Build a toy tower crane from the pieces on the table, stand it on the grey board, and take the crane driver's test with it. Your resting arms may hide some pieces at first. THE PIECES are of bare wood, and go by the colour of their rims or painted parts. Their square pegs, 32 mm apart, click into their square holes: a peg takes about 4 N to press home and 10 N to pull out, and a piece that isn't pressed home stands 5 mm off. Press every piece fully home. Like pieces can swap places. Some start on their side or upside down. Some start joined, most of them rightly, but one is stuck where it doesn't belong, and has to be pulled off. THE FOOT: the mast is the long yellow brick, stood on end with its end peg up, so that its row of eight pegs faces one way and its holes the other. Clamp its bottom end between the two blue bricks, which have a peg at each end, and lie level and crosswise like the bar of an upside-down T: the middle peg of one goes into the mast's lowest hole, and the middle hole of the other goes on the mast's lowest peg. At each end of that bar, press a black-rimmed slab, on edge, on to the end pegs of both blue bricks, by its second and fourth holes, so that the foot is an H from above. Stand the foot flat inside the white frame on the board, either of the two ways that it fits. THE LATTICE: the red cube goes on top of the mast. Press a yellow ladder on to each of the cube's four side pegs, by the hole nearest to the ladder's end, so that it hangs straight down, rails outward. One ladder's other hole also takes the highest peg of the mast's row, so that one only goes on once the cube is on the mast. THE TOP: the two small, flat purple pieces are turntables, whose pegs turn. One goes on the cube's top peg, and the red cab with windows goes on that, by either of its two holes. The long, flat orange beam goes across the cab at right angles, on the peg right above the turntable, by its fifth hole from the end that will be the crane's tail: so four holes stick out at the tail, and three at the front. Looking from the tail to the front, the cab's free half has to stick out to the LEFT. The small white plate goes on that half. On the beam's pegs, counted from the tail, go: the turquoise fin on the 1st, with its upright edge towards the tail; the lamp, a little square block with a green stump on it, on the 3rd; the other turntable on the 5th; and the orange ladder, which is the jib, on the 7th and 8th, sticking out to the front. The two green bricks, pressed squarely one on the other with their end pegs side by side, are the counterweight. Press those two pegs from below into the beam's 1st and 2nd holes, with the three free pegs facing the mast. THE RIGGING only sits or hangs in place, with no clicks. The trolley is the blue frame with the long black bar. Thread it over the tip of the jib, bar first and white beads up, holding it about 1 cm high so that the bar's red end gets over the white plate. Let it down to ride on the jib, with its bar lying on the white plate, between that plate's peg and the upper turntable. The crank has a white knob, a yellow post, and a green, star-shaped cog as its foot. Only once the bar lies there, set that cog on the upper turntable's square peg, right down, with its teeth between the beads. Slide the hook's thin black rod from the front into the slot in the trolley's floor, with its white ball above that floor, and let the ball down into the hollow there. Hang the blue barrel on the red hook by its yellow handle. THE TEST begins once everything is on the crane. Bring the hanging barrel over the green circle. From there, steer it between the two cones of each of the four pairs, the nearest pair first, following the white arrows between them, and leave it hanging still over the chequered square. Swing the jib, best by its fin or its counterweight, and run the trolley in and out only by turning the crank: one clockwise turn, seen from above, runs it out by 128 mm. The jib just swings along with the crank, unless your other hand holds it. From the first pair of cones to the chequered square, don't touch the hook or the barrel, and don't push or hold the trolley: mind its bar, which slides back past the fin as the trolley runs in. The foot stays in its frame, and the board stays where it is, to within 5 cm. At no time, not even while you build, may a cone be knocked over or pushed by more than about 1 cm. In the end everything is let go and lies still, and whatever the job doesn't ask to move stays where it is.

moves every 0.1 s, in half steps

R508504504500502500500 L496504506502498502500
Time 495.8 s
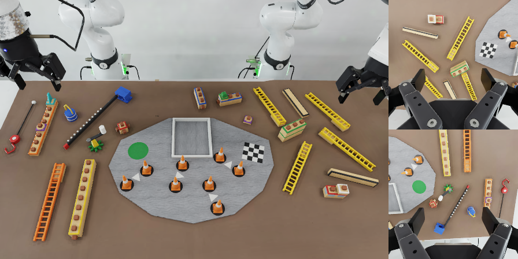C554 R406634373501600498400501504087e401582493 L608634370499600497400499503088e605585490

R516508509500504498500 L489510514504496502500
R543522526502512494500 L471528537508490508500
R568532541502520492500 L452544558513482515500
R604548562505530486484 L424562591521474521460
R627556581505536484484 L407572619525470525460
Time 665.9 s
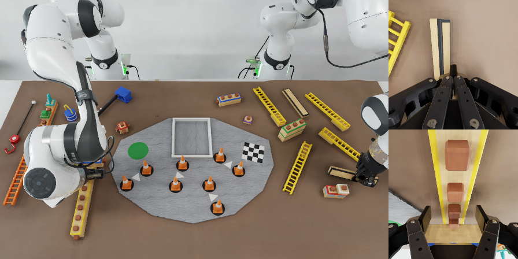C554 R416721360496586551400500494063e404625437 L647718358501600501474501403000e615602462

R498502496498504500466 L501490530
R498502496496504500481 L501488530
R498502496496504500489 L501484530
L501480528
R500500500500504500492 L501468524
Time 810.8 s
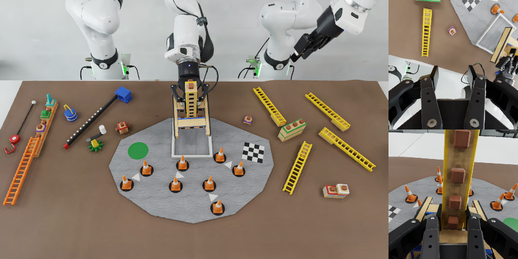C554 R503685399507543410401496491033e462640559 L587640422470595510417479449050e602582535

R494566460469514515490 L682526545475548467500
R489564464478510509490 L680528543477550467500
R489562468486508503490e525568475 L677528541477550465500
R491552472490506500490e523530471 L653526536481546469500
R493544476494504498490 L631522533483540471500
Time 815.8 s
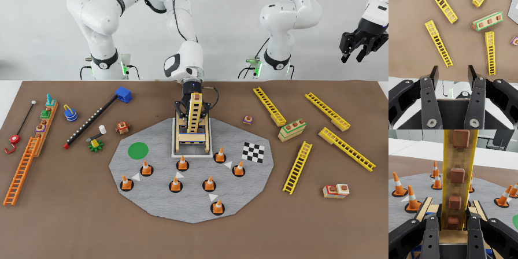C554 R504702396503531405401490494033e466661558 L631647430500600500401500489050e603585547

R500518500
R500520498
R500520498
R500518496
R500514494498502494490
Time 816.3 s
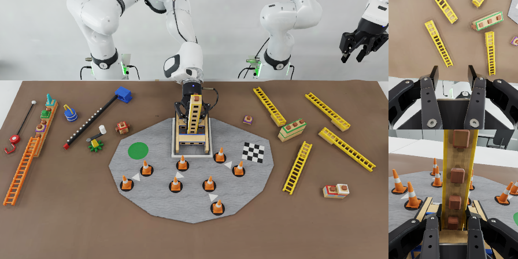C554 R504704397503531405401491494033e466662558 L631647430500600500401500489050e603585547

R500514494
R500514494e506504492
R500514494e506504492
R498516494
R494516494
R492516494
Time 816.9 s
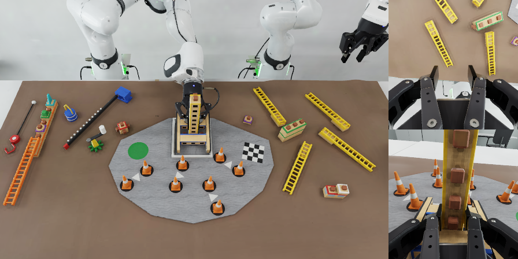C554 R505703397503531405400494495033e466662558 L631647430500600500401500489050e603585547

R492516494
R494516494
R494514494
R494514496
R494514496
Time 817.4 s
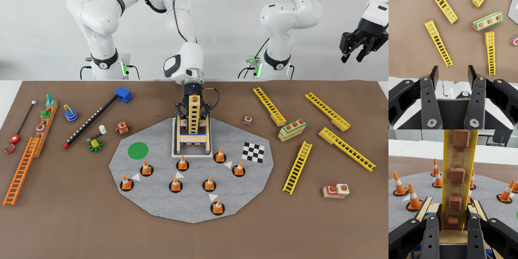C554 R505704397503531405400494495033e467661557 L631647430500600500401500489050e603585547

R494512496
R494512496
R494510496
R496510498
R496510498
R496510498
R496510498e502496496
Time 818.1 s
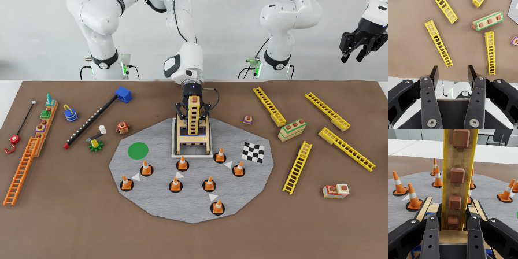C554 R505704396503532405400494495033e467660557 L631647430500600500401500489050e603585547

R496510498e504480494
R500500500500500500490
hold
R500498500
R500496500
R500494502
R502492502
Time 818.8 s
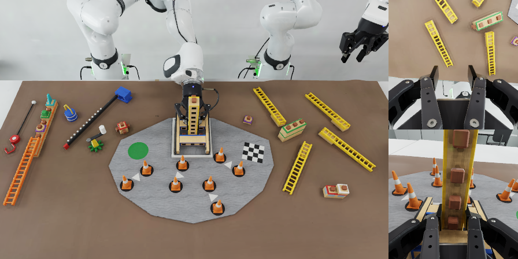C554 R504704396503532405400494495033e467660557 L631647430500600500401500489050e603585547

R504490502
R504488504
R504486504
R504484504
R504482504
R504480506
R504478506
R504476506
R504472506
R504468506
R504458506
R504448506
R504432510
R506418512
R509406520
R513394527
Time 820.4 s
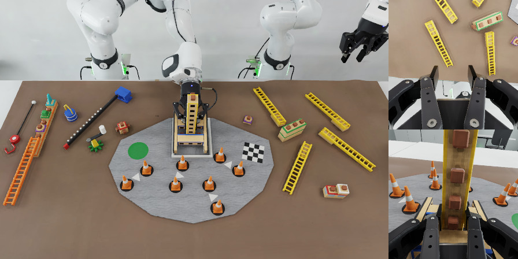C554 R503701396502530404400493495033e467660557 L631647430500600500401500489050e603585547

R517390531e466444539
R515398533506500496490
R509416530510502494490
R505432526512504492490
R503444522514504493490
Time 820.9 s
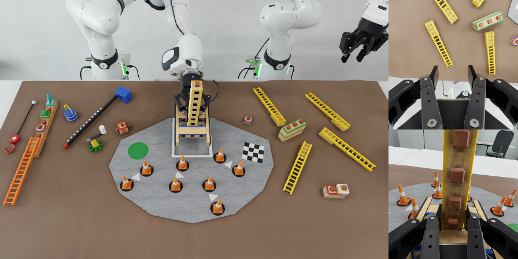C554 R504692398504526404401490494033e464658561 L631647430500600500401500489050e603585547

R505450520514504493490
R505454518514504493490
R505454518514504491490
R505454518514504491490
R505454518514504491490
R503460518514504493490
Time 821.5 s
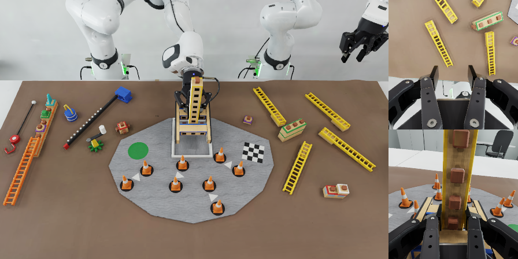C554 R505689399504527404401492494033e463657562 L631647430500600500401500489050e603585547

R499470514514504495490
R496484506512504496490
R496496500508502496490
R496502494
R500504494
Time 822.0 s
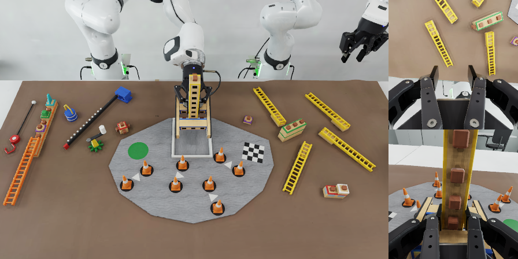C554 R504686401503533406400494495033e461651563 L631647430500600500401500489050e603585547

R502500492
R504498492
R504498492
R506498494
R508498496
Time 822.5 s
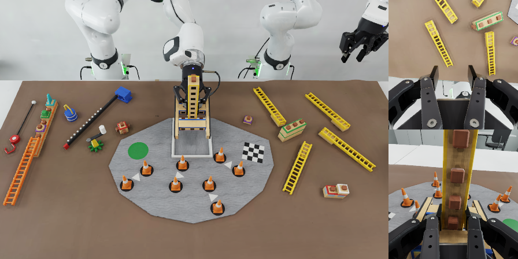C554 R503686401502533406400495496033e461650563 L631647430500600500401500489050e603585547

R508500496
R508500498
R504498498
R502496498
R500496498
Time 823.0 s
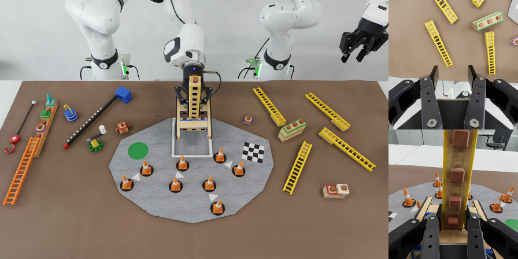C554 R505687401503533406400495495033e462651562 L631647430500600500401500489050e603585547

R498496498
R498496498
hold
hold
Re498474496
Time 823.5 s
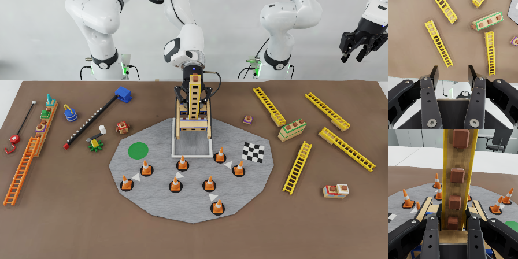C554 R505686400503531405400494495033e462651562 L631647430500600500401500489050e603585547

Re496446490
Re495424486
R490502504506502496490e491408484
R486506507510500496490e487396481
R490510510512500496490e485392477
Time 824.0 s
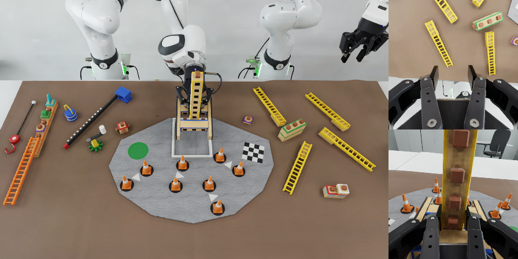C554 R505685399502527404400493496033e462645561 L631647430500600500401500489050e603585547

R494514512512498496490e485398475
R498514512510500496490e485406471
R498510508e485414467
Re485418463
R500490496494502502490e483422461
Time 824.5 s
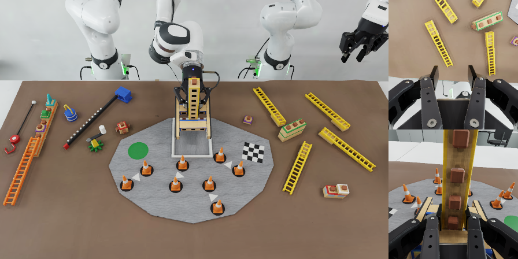C554 R504689402503535406400495495033e459627555 L631647430500600500401500489050e603585547

R502482490492502502490e482422457
R505482486492500502490e478422451
R501486486494498502490e474418447
R498492490e468416443
R498500494e462414439
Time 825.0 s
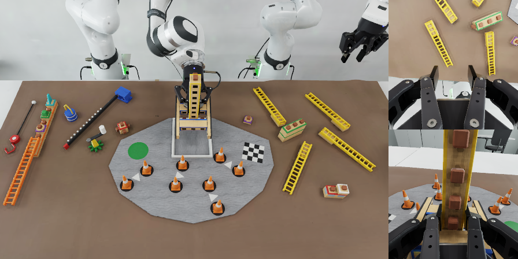C554 R504685400502531405400494496033e454614547 L631647430500600500401500489050e603585547

R502506500e458416436
R504508504e454420434
R506506506e452424434
R504502504e451430432
hold
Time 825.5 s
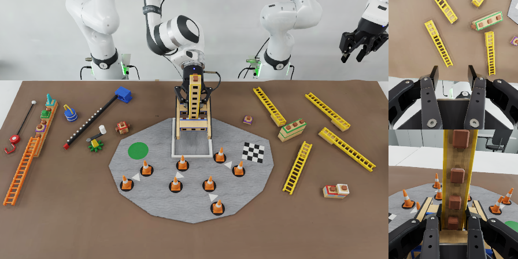C554 R505686400503532405400495495033e447600537 L631647430500600500401500489050e603585547

hold
hold
hold
R500498500494500504490
hold
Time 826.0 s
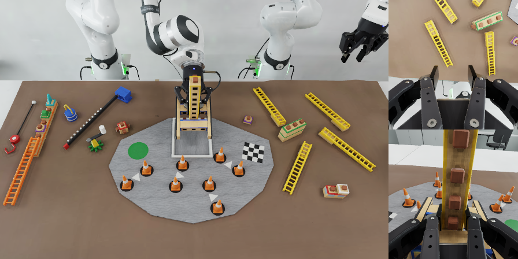C554 R505687401503533406400495495033e444596532 L631647430500600500401500489050e603585547

hold
R498496498
R496496496
R498496496
R496500494500502500490
R498504494
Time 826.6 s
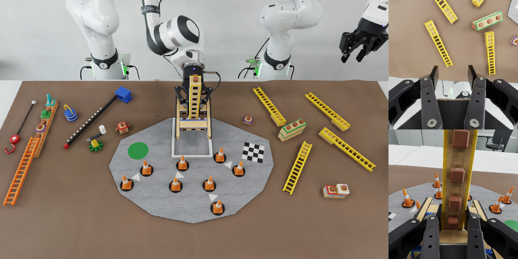C554 R504687400503532405400494495032e445597532 L631647430500600500401500489050e603585547

R498514490
R498526488
R501540484500500500490
R501548482
R503552482498498500490
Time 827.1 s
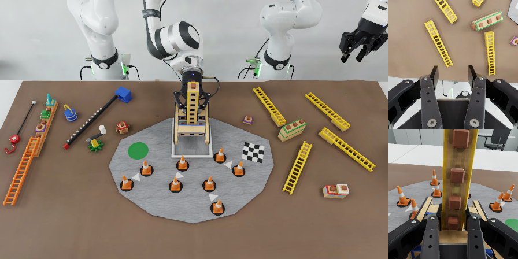C554 R503692398502532405400494496032e449599531 L631647430500600500401500489050e603585547

R503552484
R504544488
R506536492
R510524494
R510518498
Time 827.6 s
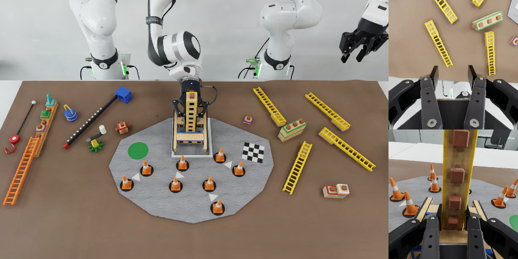C554 R502700396501530405400493496032e456605531 L631647430500600500401500489050e603585547

R510510498
R510504500
R510502500
R510500500
R508500500
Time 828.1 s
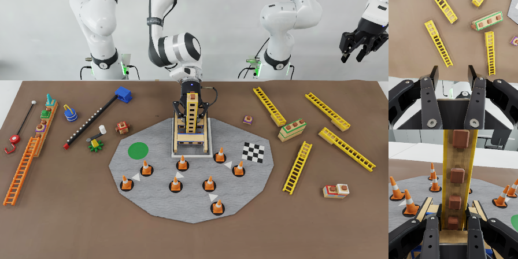C554 R503701396502530405400493496032e457607531 L631647430500600500401500489050e603585547

R508500500
R506500500
hold
hold
hold
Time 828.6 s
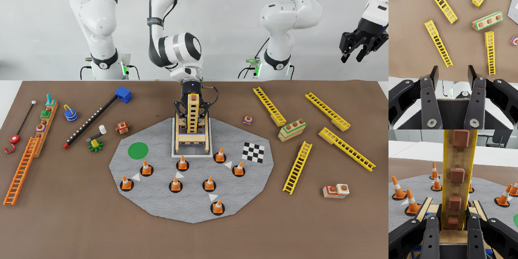C554 R504701396503531405400494495032e457607531 L631647430500600500401500489050e603585547

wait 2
R500502502498500502490
R502504502496500504490
R502508502
R502512504
R502514502
R502514502
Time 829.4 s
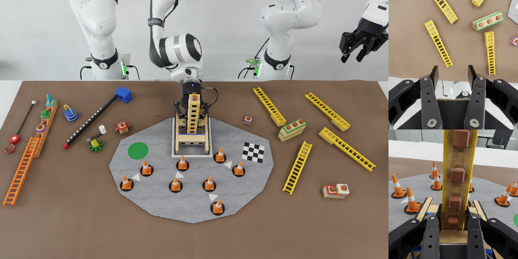C554 R504702396503530405400493495032e458608531 L631647430500600500401500489050e603585547

R502514498
R502514498
R502514498
R502514498e502498488
R502514500e502498488
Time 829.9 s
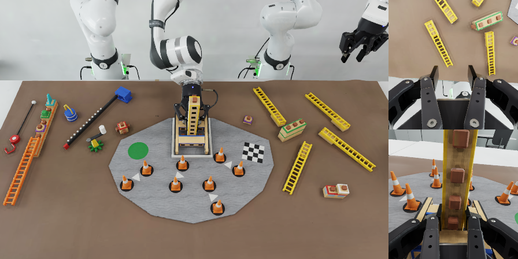C554 R504704396502530405400492495032e459610531 L631647430500600500401500489050e603585547

R502514502
R502512504
R502510506
R502512508
R502516510
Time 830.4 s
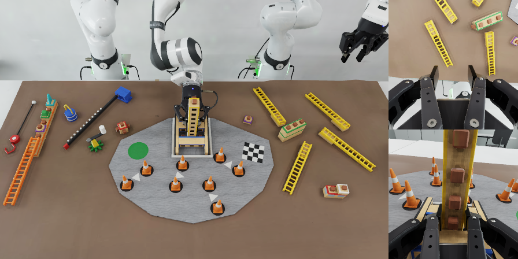C554 R504706396502530405400493495032e460610531 L631647430500600500401500489050e603585547

R502518512
R499520514e498496492
R500520512e498494492
R500518512
R500518512
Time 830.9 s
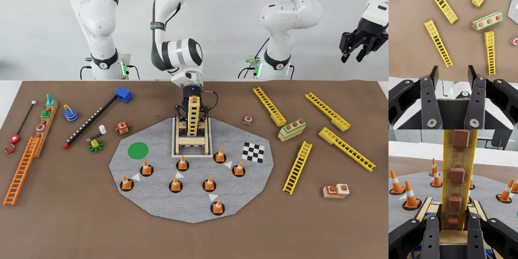C554 R504706396502528404400493496032e460611531 L631647430500600500401500489050e603585547

R500518512
R500518510
R500516510
R500514510
R500514508
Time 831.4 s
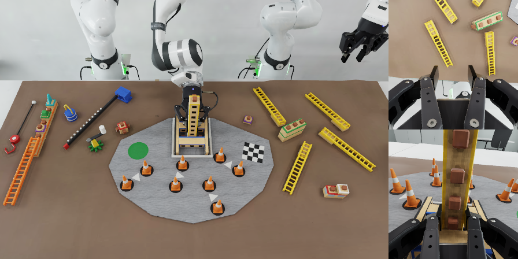C554 R504707396502527404400493496033e460611531 L631647430500600500401500489050e603585547

R500514508
R498514508504500500490
R498512508500500500490
R498512506498500498490
R498510506494500498490
R498508504492500498490
R496504504488500500490e508512506
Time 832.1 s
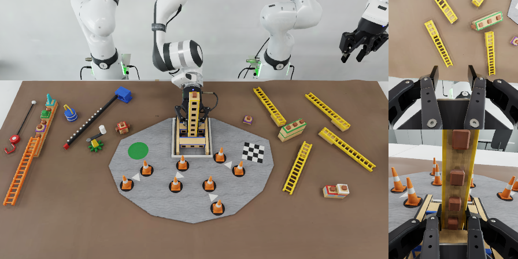C554 R504708397503525403400494496032e461611531 L631647430500600500401500489050e603585547

R496502502488500500490e508514508
R494500502486500499490
R496500502488500500490
R496498500488500500490
R496496500492500500490
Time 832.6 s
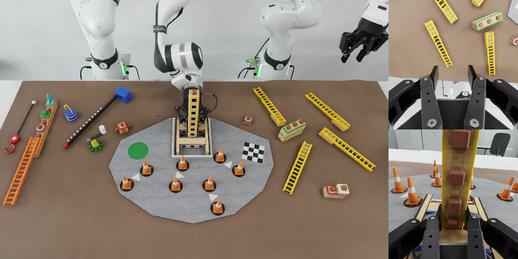C554 R504709398503520402400494496032e462613532 L631647430500600500401500489050e603585547

R496496498494502500490e504506506
R496494498
R496492498
R496492498
R496492498
R496492498
R496492498
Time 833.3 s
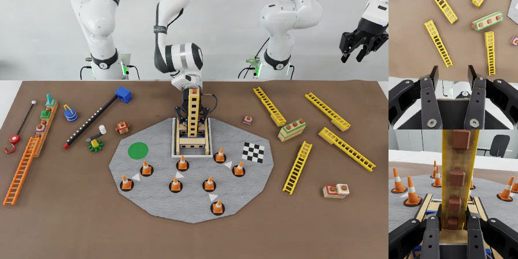C554 R504710398503519402400493496032e462614532 L631647430500600500401500489050e603585547

R496492498
R496492498
R496492498
R496494498
R496494498
R496494498
R498496498
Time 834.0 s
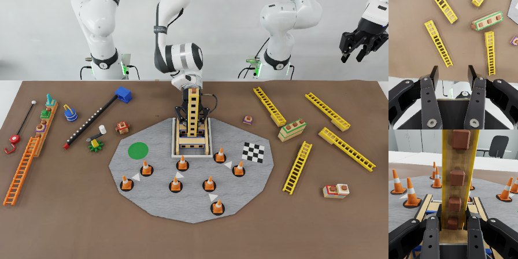C554 R504709398502518402400494496032e463614532 L631647430500600500401500489050e603585547

R498500498
hold
R498504498
R498504498
R498506498e501494486
R498508498e499492484
R498510498
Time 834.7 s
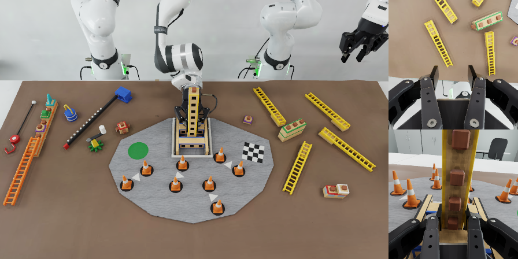C554 R504709398502516401400493497032e463614532 L631647430500600500401500489050e603585547

R498512496
R498512496
R500512496
R500512496
R500512496
R500510496
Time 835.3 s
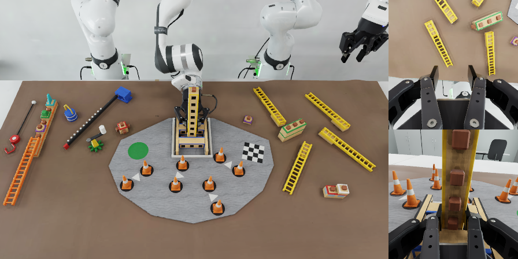C554 R504709398502515401400493497032e463614532 L631647430500600500401500489050e603585547

R500510496
R500510496
R500510496
R500508500506498500490
R500506504506498500490
R500506506506498500490
R500504508506498500490
R500504508506498500521
R500502508506498500521e483470475
R500502508506498500521e481466473
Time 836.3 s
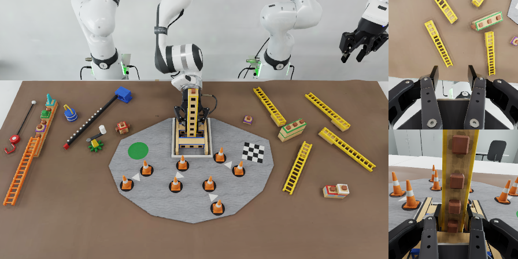C554 R503708398501514401400493498044e463614532 L631647430500600500401500489050e603585547

R502504512508498500516
R505508518510496500500
R509508520512496500500
R509510520512496500500
R509510522512494502500
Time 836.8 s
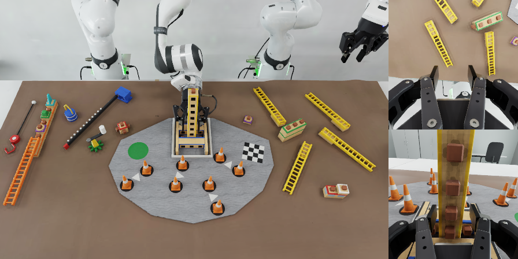C554 R503707397500513401400494499054e462613531 L631647430500600500401500489050e603585547

R509512520512494502500e475460471
R507512520512494502500e477462471
R507514520512496502500
R505510518510496500500
R505504514508498500500
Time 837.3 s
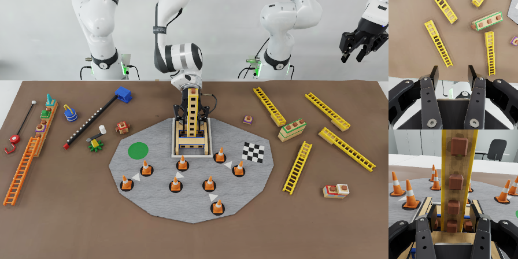C554 R503708399502516401400493497054e461610529 L631647430500600500401500489050e603585547

R504502508
R500500504
hold
hold
hold
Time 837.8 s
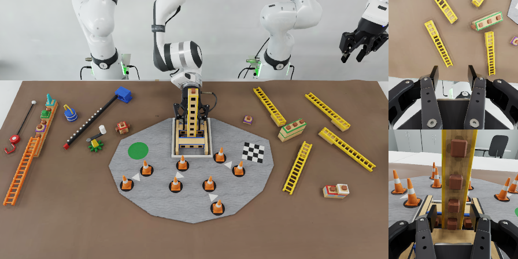C554 R503708400502519402400494497054e459607527 L631647430500600500401500489050e603585547

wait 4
R502500502
R502498506
R501490524
R500482542
R493468570500500504500
R482454591504502508500
R454450598515504525533e372394487
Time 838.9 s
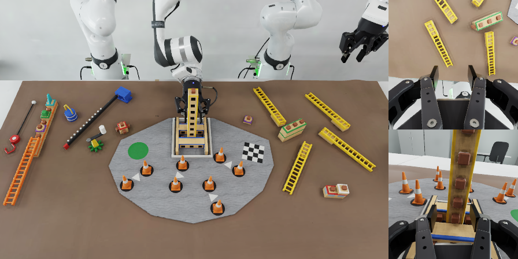C554 R505704407504515401401489495054e453604529 L631647430500600500401500489050e603585547

R426454597526506541533e340372446
R397478576542506562532
R378506559553506578520
R380534541561504580508
R407550534558502564500e388442404
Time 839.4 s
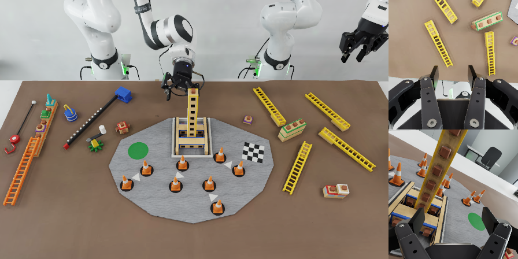C554 R489695415492529405413451492087e429586520 L631647430500600500401500489050e603585547

R417558531561496572500e433474469
R431542523557490576500
R457514516542488560500
R460500508542484562500
R458494504542480564500
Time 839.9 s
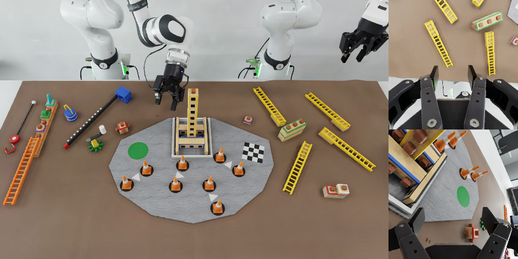C554 R476703418477553418445424466087e421583513 L631647430500600500401500489050e603585547

R466492503536482551500
R462492499544480556500
R458494498550476560500
R470494501542480548500
R464494499548478552500
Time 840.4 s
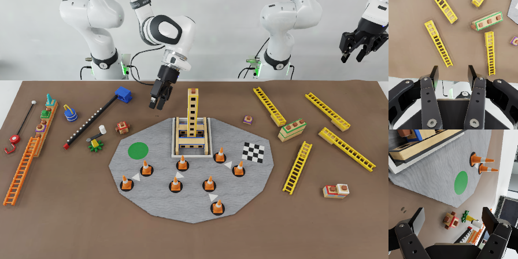C554 R467704416464563431482423439087e419582513 L631647430500600500401500489050e603585547

R456498500558474558500
R448502500571470567500
R448510498582466565500
R450518498590466563500
R452532498588470555500
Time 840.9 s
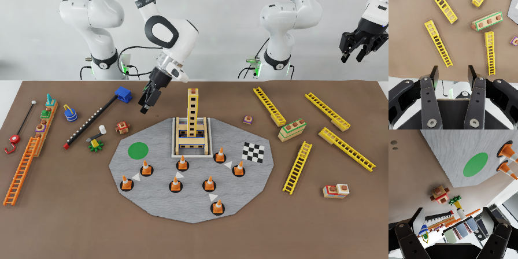C554 R453701415445567450527458414087e417582508 L631647430500600500401500489050e603585547

R454542496584474547500
R460552494567482533500
R464558493553488520500
R478550493536494509500
R488536490520496503500
